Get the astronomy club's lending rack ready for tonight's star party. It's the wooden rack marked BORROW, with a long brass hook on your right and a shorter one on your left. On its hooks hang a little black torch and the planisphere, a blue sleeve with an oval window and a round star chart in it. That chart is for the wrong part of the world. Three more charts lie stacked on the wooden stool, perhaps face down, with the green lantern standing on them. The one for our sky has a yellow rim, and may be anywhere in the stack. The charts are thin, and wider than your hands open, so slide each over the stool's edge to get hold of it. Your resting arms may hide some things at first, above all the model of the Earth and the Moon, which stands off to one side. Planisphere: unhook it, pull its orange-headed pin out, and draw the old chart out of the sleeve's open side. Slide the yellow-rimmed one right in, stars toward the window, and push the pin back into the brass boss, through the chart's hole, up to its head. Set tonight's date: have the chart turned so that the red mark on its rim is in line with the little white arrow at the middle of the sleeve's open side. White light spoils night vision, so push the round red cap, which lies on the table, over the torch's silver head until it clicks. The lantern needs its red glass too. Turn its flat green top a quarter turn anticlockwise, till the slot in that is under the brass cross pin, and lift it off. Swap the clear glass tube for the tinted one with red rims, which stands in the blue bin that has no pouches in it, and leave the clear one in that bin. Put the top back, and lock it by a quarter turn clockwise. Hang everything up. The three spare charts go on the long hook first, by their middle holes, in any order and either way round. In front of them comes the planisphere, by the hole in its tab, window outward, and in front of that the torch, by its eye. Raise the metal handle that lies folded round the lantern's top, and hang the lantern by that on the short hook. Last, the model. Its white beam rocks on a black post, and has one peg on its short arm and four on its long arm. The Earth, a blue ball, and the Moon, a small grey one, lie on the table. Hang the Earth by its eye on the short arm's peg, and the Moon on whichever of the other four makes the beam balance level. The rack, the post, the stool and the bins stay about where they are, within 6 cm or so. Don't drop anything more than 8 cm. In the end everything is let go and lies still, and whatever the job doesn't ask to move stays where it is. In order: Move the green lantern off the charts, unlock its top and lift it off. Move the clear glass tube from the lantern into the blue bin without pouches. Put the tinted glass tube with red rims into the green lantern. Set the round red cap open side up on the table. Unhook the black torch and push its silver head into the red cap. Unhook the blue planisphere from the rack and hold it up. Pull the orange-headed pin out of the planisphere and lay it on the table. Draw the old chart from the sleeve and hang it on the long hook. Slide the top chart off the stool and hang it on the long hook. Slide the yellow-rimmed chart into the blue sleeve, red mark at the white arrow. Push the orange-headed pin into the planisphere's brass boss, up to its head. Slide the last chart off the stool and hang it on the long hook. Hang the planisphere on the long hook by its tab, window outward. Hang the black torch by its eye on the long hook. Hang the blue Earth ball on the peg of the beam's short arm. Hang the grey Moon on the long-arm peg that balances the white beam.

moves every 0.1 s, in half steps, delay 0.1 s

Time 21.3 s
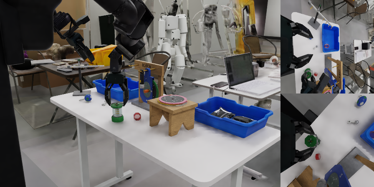C517 R474618578499600501600501493066e493510515 L436570629544584533561500421075e335525588

R492502496498462500490
R492502498498462500490
R492502496498462500490
R492502494498460500490
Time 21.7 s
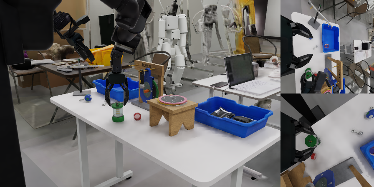C517 R474618578499600500598501519066e493505520 L436570629544584533561500421075e335525588

R492502494500460500490
R492502494500462500490
R492502492498462500490
R494502492498462500490
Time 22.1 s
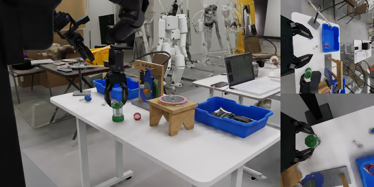C517 R473618578499600500589501545066e495501523 L436570629544584533561500421075e335525588

R494502492498462500490e504492504
R495502490498462500490e504494500
R491502490498464502490
R496502492498464500490
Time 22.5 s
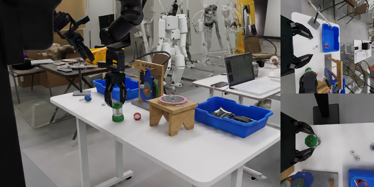C517 R473618578499600500574501567066e496497524 L436570629544584533561500421075e335525588

R499502490498462500490
R499502490498462500490
R501502488498462498490e506496496
R501504490498462498490e506502492
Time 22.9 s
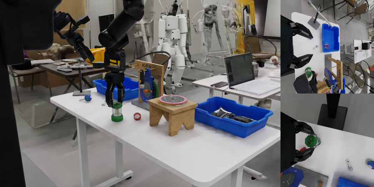C517 R472618578500600500553501585066e497493526 L436570629544584533561500421075e335525588

R493504490498466502490
R496502492498464502490
R496502492498462500490
R501502490498464500490e506500492
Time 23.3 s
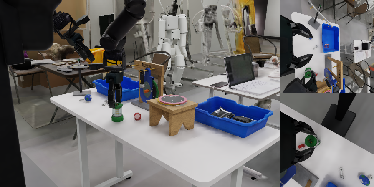C517 R472618577499600499529501596066e498492526 L436570629544584533561500421075e335525588

R500502492498478500490e507508488
R496504492
R496502496
R496502496
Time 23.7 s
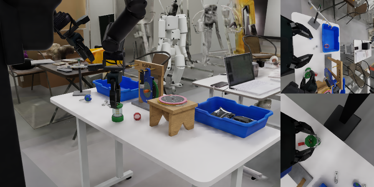C517 R472618576500600499516501599066e499491525 L436570629544584533561500421075e335525588

R496502496
R496502496
R496502496
R496502496
R496502496500494500490
R498502496500488500490
R500502494498478500490
R500504492498470500490e504506490
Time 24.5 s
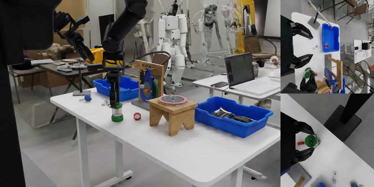C517 R472618577500600499510501599066e499491525 L436570629544584533561500421075e335525588

R502504492498466500490e507508486
R500504492498468500490
R504502490498468500490
R506502490498468498490e506502490
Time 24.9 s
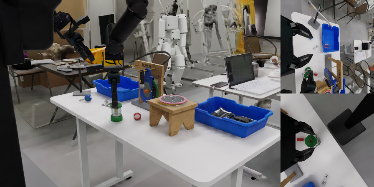C517 R471618576500600499486501599066e500491524 L436570629544584533561500421075e335525588

R510504491498468498490e507508486
R506504492500470500490
R510504493498468500490
R512504493498466498490
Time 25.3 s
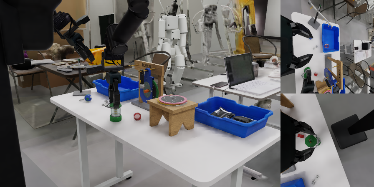C517 R471618576499600499462501593066e500491523 L436570629544584533561500421075e335525588

R514504495500482496490e502508490
R514502497e507512484
R508504496
R504502496
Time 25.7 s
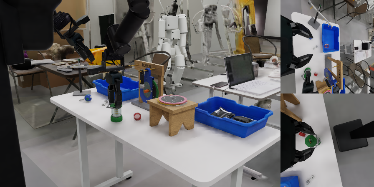C517 R472618575501600499452501588066e501491523 L436570629544584533561500421075e335525588

R504502496
R504502496
R504502498
R504502498
R504502496498494500490
R504504496498488500490
R506504496500476500490
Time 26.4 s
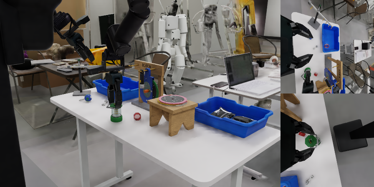C517 R471618575500600499450501586066e501492523 L436570629544584533561500421075e335525588

R508504496500468498490e500508494
R510502495498464498490e498512494
R506504496500468500490
R510502499500468500490
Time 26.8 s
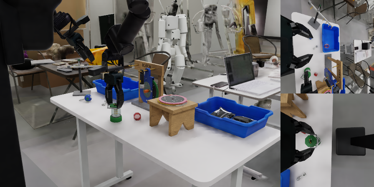C517 R471618574500600499431501572066e500492523 L436570629544584533561500421075e335525588

R512502499500466498490
R512502499500480498490e496508500
R510502499500494498490e500512492
R506504500
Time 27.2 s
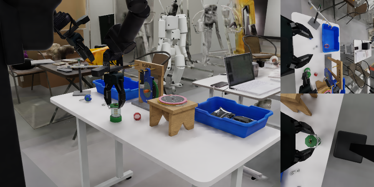C517 R472618574500600499419501558066e499492525 L436570629544584533561500421075e335525588

R508504500
R510502501
R510502501
R508502500
R508502500
R510502501500490498490
R510502501500480498490
R510502501500474498490
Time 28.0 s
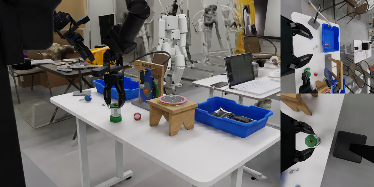C517 R471618574500600499416500555066e499492525 L436570629544584533561500421075e335525588

R510502501500474496490e494512500
R510502501500486496490e498514492
R504504500
R508502500
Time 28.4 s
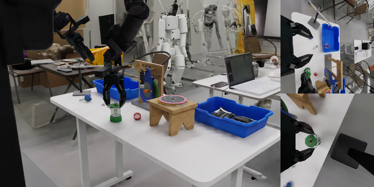C517 R472618574501600499409501542066e498493525 L436570629544584533561500421075e335525588

R508502500
R508502500
R508502500
R508502500
R508502500
R508492500 L513516481
R508480500 L526532461
R508476504 L535540438496504500500
R505474510e513502483 L535542436496504502500e512510491
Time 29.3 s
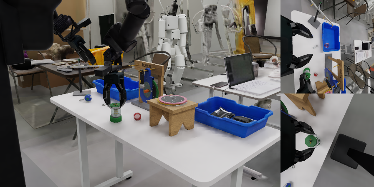C517 R472616573501600498410502543066e499492524 L438574625543584534561501421075e337527586

R506478508e511508481 L533538444e512508493
R498474506 L531540447500504502500
R500468504 L533540444498504500500
R504466508 L535538442496504500500
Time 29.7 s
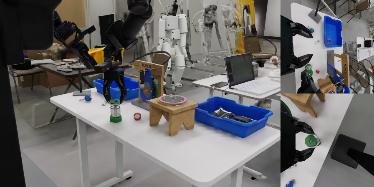C517 R472612573501600498410502543066e502492521 L444582615543584533560501420075e339529583

R512468501 L535538444
R516470491e524496469 L537538444498504500500
R521472487e524498465 L533538442
R523482473 L533538446
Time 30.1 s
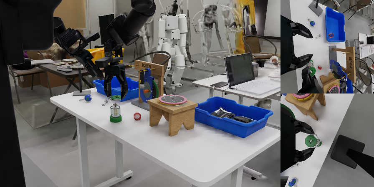C517 R474606571502600498410502543066e505490517 L450590604543585531558501419075e344532579

R532486460 L535540442498504500500
R540488458 L535538442
R542488452 L535536446498504500500
R545488446502500502490 L535536446
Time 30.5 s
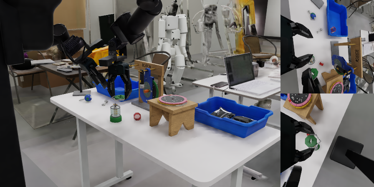C517 R480604563501600499410502543066e511488509 L456598594543585530557501418075e348534574

R547488444 L535536446498504502500
R549490444 L533538446
R543492448 L532534452
R536496454e513494449 L526528455
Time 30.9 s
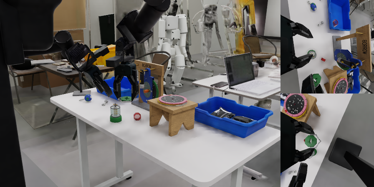C517 R488602552500600499410501543066e516485498 L462606585543586529556501417075e354536571

R530496465e508498458 L524522463498504500500e522504505
R515496485 L515512479e515502517
R513498489 L510510491
R513500489 L511510489
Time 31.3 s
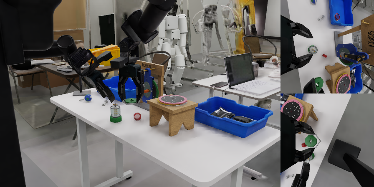C517 R492602545500600499410501543066e518484490 L466610579543586528554500416075e358537570

R515500485 L513510483
R513500487 L513506483
R513498489 L511506487e511500517
R512498491 L511506489e513500521
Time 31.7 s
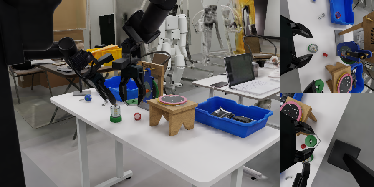C517 R494602542500600499410501543066e518483487 L467612576543586528554500416075e359537570

R512498491 L508508494
R512500491 L508508490
R508500496 L506504492
R504498500 L506498494
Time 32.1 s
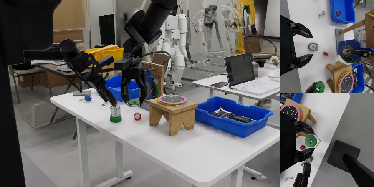C517 R496603540500600499410501543066e519483485 L468614575543586528554500416075e361537572

R504498502 L506498498e505500512
R504498502 L506498498e505500512
R504498504
R504498504
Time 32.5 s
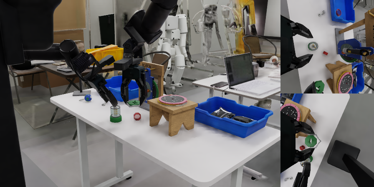C517 R496602539500600499410501543066e519483485 L469614574543586528554500416075e362537573

R502498502
hold
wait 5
L504514504
L508526506
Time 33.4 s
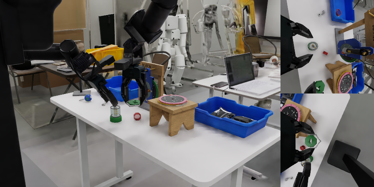C517 R496602540500600499410501543066e519482485 L469614574543586528554500416075e362537573

L510528506
L508516500
L508512502e513498517
L510512502e513498521
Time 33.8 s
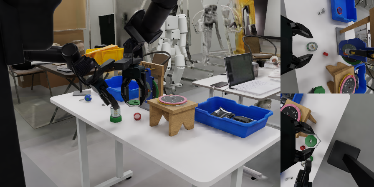C517 R496602540500600499410501543066e519482485 L471619575543586528554500416075e364538573

L508514508
L506512504
L506508502
L508508500
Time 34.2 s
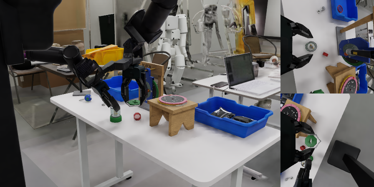C517 R496602540500600499410501543066e519482485 L472621576543586528554500416075e366537576

L508510500
L506506500498502500460e509498512
L504500500500502500460e507498514
L502498504502500500460
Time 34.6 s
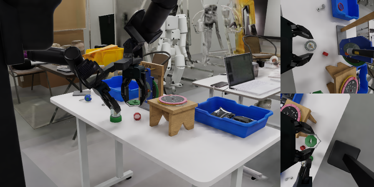C517 R496602540500600499410501543066e519482485 L473623576543586527554499416058e367537577

L500500500500500500460
L500500500500500500460
L500500500500500500460
hold
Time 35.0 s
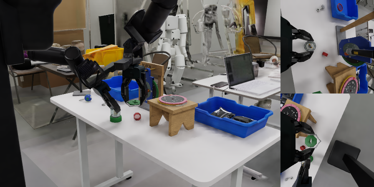C517 R496602540500600499410501543066e519482485 L473622577543586527554500416048e368537577

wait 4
L500490500
L500480500
L500462500
L500450500
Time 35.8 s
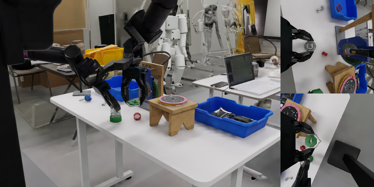C517 R496602540500600499410501543066e519482485 L473620576543586527554500416048e367537578

L502442500
L502438502
L500434502e495496520
L500428502e497496520
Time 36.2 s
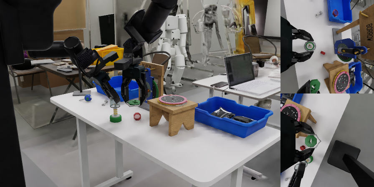C517 R496602540500600499410501543066e519482485 L473608576542586527554500416048e366537579

L503442526
L502460544
L492482572502496500490
L492494576502494500490
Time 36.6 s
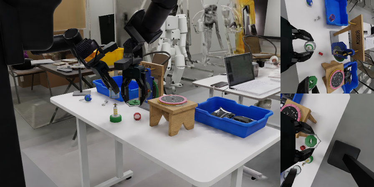C517 R496602540500600499410501543066e519482485 L472599581543586527554500416048e364535584

L492498574
L492500572500496498490
L492502578
L490502582502494500490
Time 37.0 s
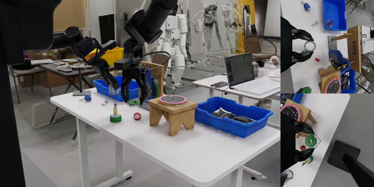C517 R496602540500600499410501543066e519482485 L470599595543586528556499417048e362533591

L493498554
L496500550
L493502562498498500490
L488500583502494500490
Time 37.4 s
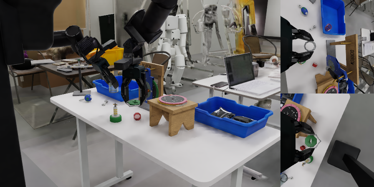C517 R496602540500600499410501543066e519482485 L469600606542586528557499418048e361531595

L495498554
L496500550
L493500562500496500490
L488500585502494500490
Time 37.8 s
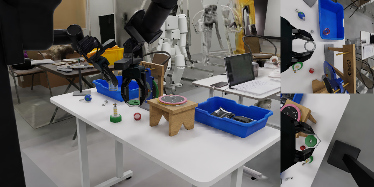C517 R496602540500600499410501543066e519482485 L467600618541586530559500419048e360528600

L495500552
L493500554
L493500562500498500490
L488498583502494502490e505488518
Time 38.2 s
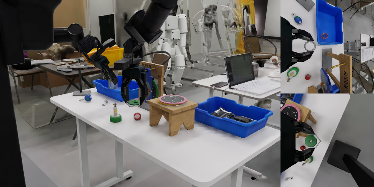C517 R496602540500600499410501543066e519482485 L466601629541586530560499420048e360526604

L495498554e506496508
L495498552500496498490
L495500558500496498490
L488500583502494500490
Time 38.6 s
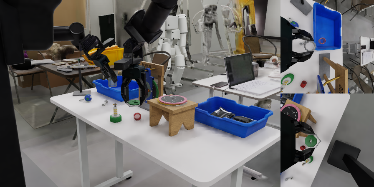C517 R496602540500600499410501543066e519482485 L464601640540586531562499422048e361524607

L495498554
L493498556
L493500562500498500490
L488500581502494502490
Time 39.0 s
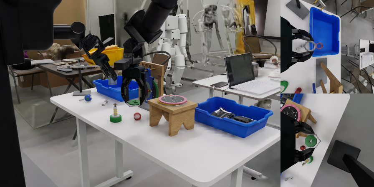C517 R496602540500600499410501543066e519482485 L463602652540586532564499423048e362521611

L493498552
L493500552
L493506562500498500490
L488506579502494500490
